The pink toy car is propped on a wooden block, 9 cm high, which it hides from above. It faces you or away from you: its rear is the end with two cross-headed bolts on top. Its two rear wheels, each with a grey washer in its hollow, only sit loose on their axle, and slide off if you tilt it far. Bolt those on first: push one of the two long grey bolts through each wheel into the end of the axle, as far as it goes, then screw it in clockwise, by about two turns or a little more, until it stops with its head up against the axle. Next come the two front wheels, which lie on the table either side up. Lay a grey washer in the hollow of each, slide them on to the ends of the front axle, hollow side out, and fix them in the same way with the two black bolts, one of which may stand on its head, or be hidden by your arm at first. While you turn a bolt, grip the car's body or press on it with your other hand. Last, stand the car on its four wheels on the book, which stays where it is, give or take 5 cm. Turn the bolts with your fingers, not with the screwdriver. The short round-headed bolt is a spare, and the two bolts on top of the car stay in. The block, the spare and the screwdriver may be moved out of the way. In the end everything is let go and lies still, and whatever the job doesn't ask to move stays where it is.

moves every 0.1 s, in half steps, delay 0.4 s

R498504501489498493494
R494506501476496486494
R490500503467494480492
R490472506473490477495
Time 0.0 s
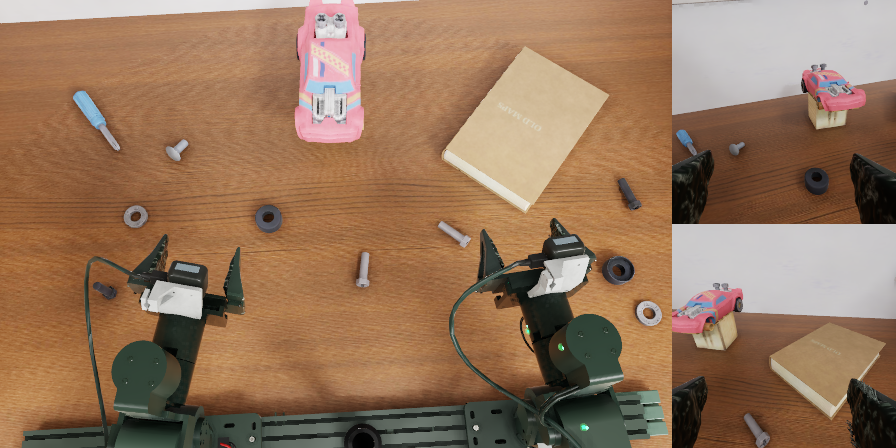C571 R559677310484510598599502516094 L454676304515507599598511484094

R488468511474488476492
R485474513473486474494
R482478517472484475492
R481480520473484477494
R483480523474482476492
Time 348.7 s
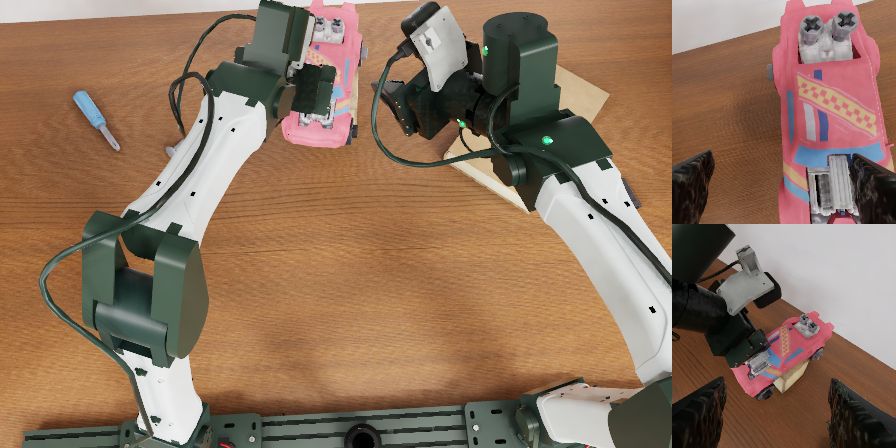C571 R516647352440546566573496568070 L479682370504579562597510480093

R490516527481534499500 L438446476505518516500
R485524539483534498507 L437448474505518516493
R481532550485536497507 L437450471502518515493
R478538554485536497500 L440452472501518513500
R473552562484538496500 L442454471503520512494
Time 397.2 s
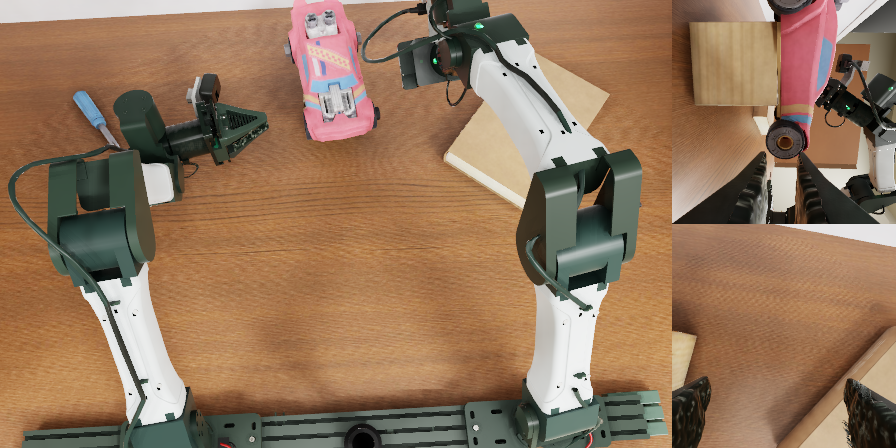C571 R540691384498585552598492516088 L470697362596502529502400499023

R589456506507492480495
R576452512511494482500
R576454507508494482490
R578456503505492481490
R590462499503492482495
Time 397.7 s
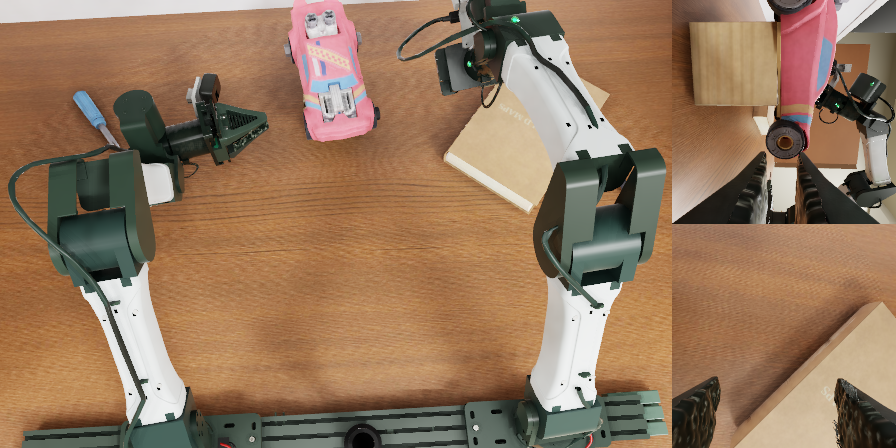C571 R555695381503590544598488517077 L470697362596502529502400499023

R577458509508492482500
R578462503506492483491
R579464496502490483491
R585468490500490484495
R575462503506490483500
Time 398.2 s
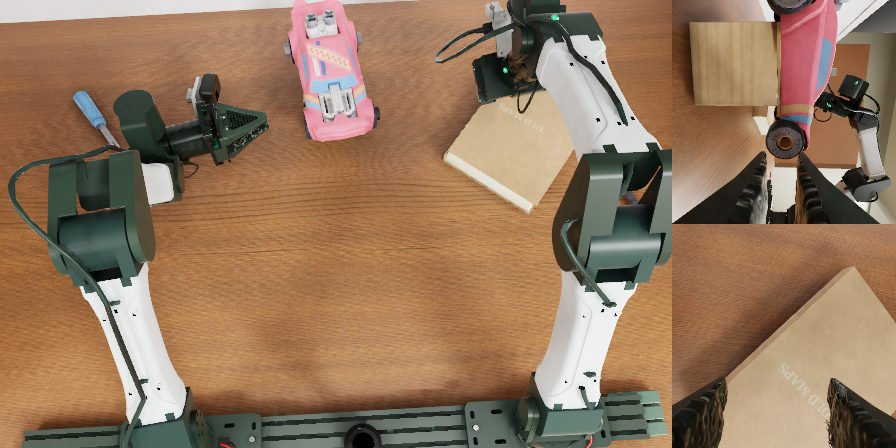C571 R568698378506593536598487517068 L470697362596502529502400499023

R575462498504490484491
R577464490501488486491
R586468485499488487495
R576464495505490485500
R574464492504490486490
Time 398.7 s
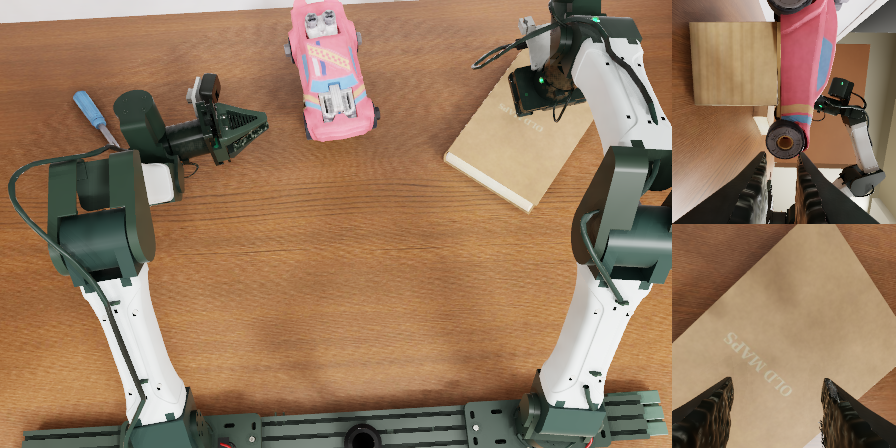C571 R580702372507596527598487518058 L470697362596502529502400499023

R574466485501488486491
R582470478499486487495
R574466488504488486500
R573466483503488489491
R572468477499486491492
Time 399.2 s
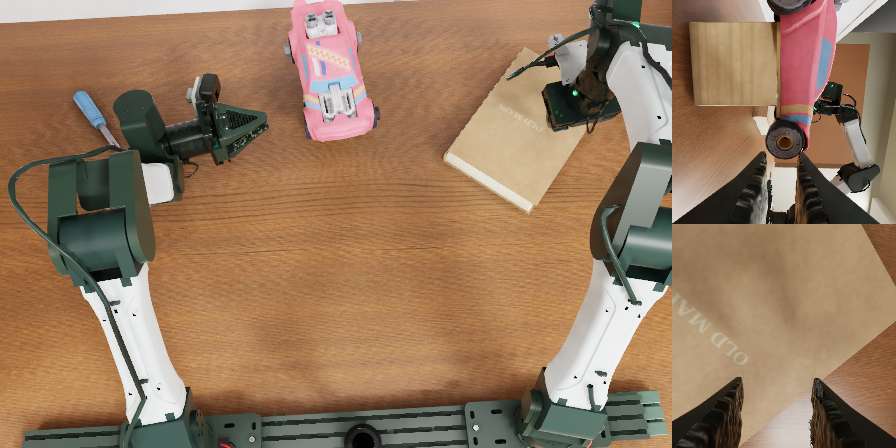C571 R592705365506598517598491519045 L470697362596502529502400499023

R579472468498486492500
R571470482503486489500
R568468482503486489500
R562466480502486492500
R560468479502486492500
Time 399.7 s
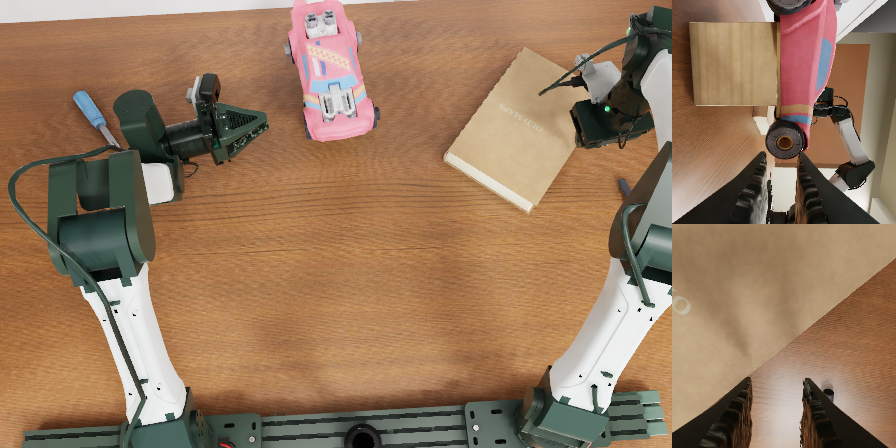C571 R602708356503600507598496520035 L470697362596502529502400499023

R561468486506486490500
R555466491507486489500
R545464495507486489500
R543464498507486489500
R539464500507486489500
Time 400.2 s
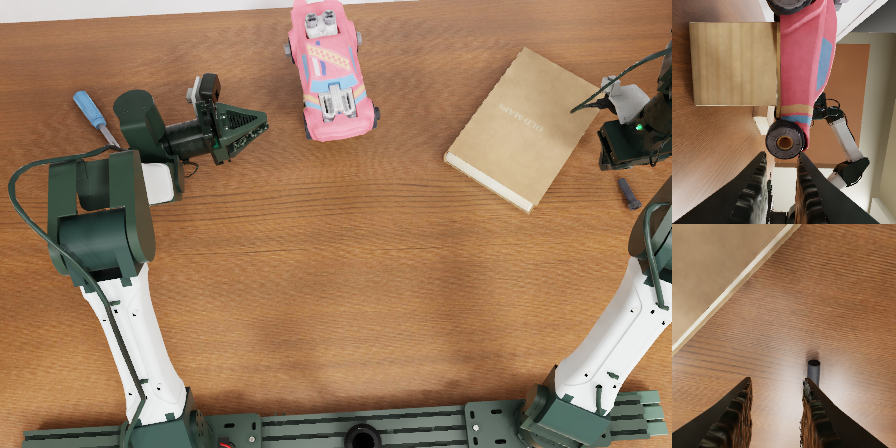C571 R611710347498600499598502520035 L470697362596502529502400499023

R540464502509488488500
R540464505511488487500
R541462504511488487500
R540462505508488486500
R537460509510488485500
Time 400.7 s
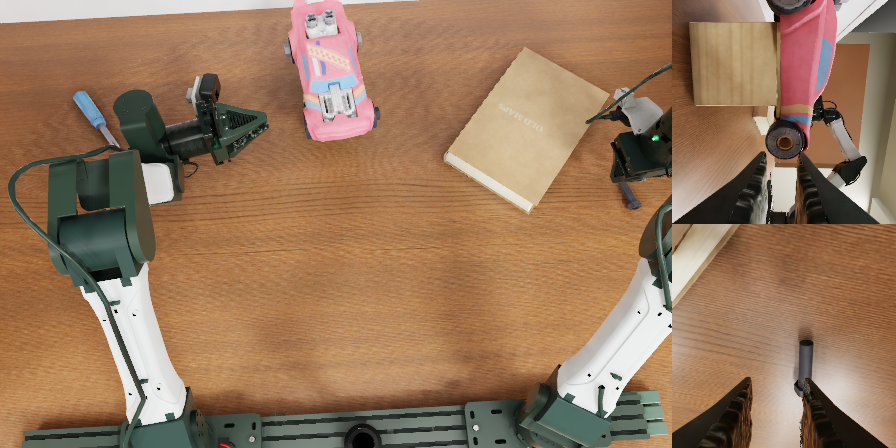C571 R615711342495600496598506521035 L470697362596502529502400499023

R535460517512488484500
R534458519513488483500
R534458519513488483500
R534458519513490483500
R534458519513490483500
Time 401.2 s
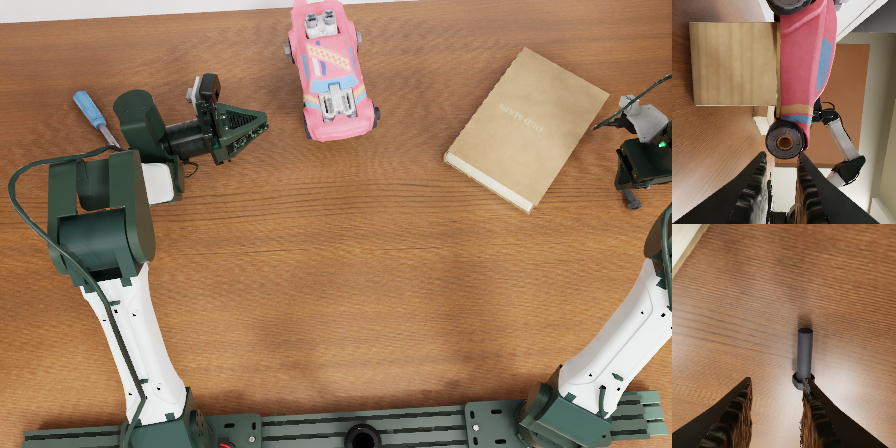C571 R616712339493600493597509521035 L470697362596502529502400499023

R532458519513490483500
R527460519513492486500
R522460518512496489500
R515464514509498492500
R508478509506500494500
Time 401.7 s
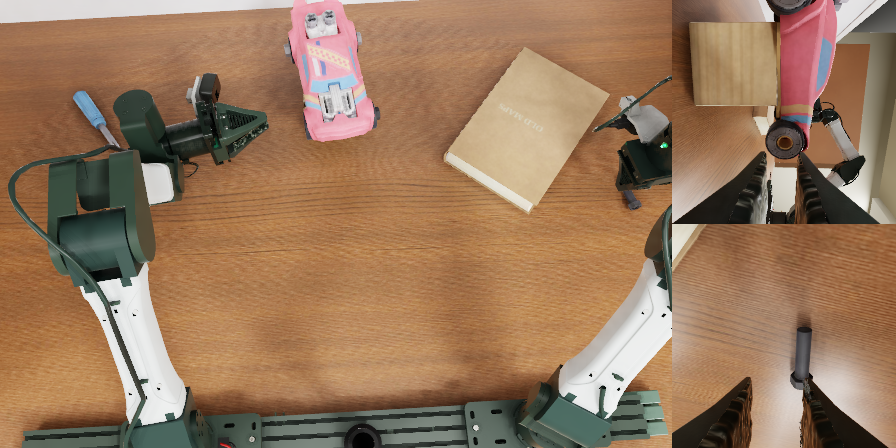C571 R617712339493600493597508523035 L470697362596502529502400499023

R502494503
R497504499
R497504499
R496504500
R496504500
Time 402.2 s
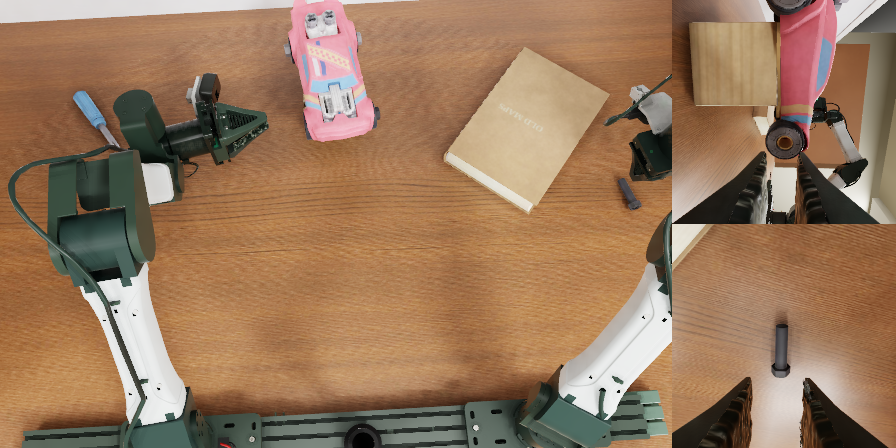C571 R620706341499600499596501527035 L470697362596502529502400499023

R497504499
R497504499
R497504499
R499504498
R499504498
R501524497
R501544495498504501500
R500568488
R493584481491504505500
R492580479491502505500
R493576476490502506500
R492570474488502507500 L511490482507494505500
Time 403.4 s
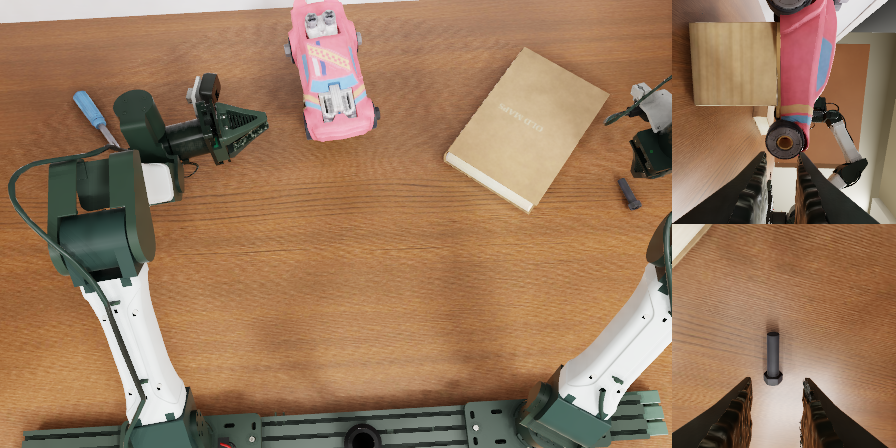C571 R621709343501600502597498526035 L470697362596502529502400499023

R494566478488502507500 L523482464517488509500
R494556478490502506500 L531474438525482516500
R491546477490502506500 L539472427529478518500
R491538477490502506500 L536482435526480517500
R492536479490502506500 L532492435524480518500
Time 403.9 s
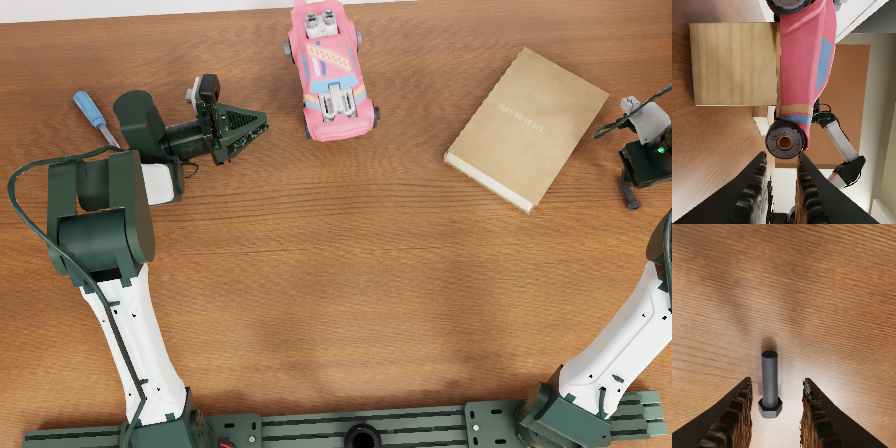C571 R621717343502600503597497526035 L470697361595502531503400498023

R492536479491500505500 L530500432522478522500
R492534479491500505500 L529500435522480522500
R494530482491500505500 L538498439526480524505
R498518489495500503500 L547502441528478528505
R499508494 L542508448521480525500
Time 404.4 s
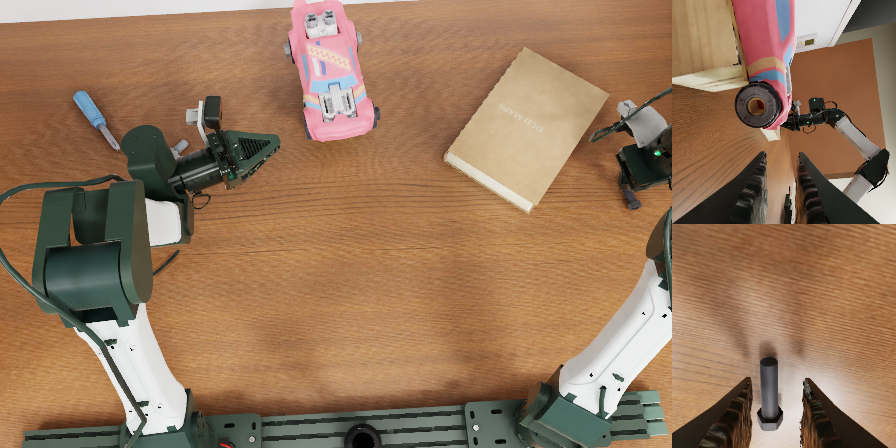C571 R621719343501600502597498525035 L476691347591505542514403482023

R499508494 L542506453524476525500
R499508494 L541506451527474526500
R500508496 L535510457520478523500
R499508494 L524510454522474526500
R499508494 L518510443524470530500
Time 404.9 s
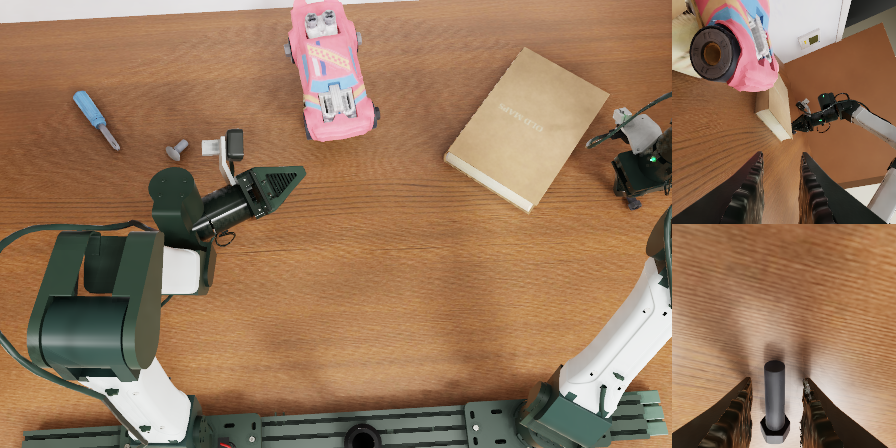C571 R621722341500600500597500525035 L486688335585510552530410468027

R499508494 L512510449519474526500
R499508494497500502472 L504510454522472526505
R499508494497500502472 L499514450526468529505
R496508498498500501487 L509520451527466535500
R497506499 L511524471527462540500
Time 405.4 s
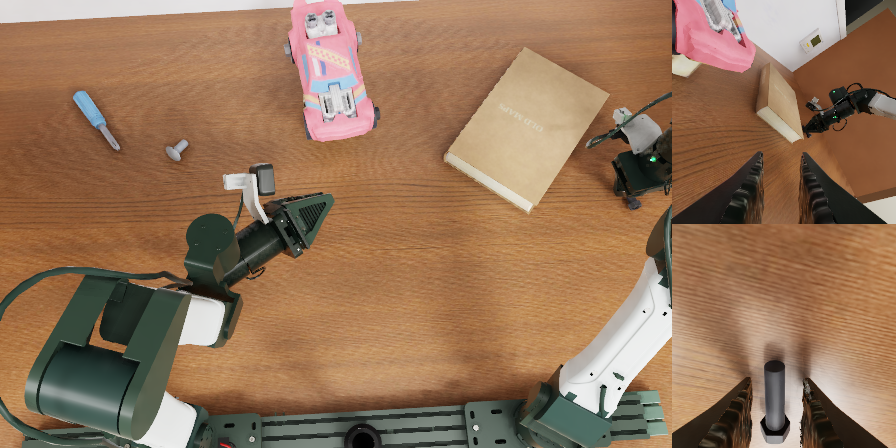C571 R621722341500600500597500525035 L496686322577511563547423457027

R496506498 L514526488528458541500
R495506496 L515530494528454544500
R496506498 L513540490523454547505
R496506498 L513530490526454545505
R499486503502500499500 L497516499521462532500
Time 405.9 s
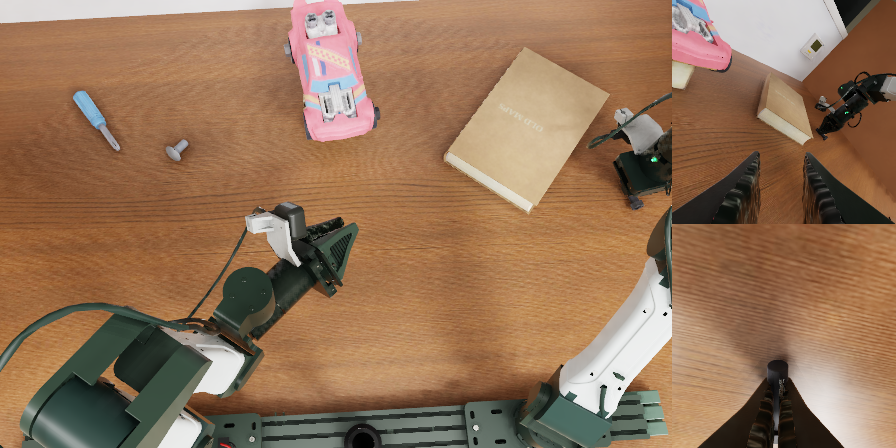C571 R621722341500600500597500525010 L503685313567508573562439450031

R502468508507500496500 L481518507511472524500
R482448513511504496500 L474514511504480514500
R460428514514508496500 L484514505502490511500
R453414515517512497500 L493514500498494508500
R437406523520514498500 L496516498498498508500
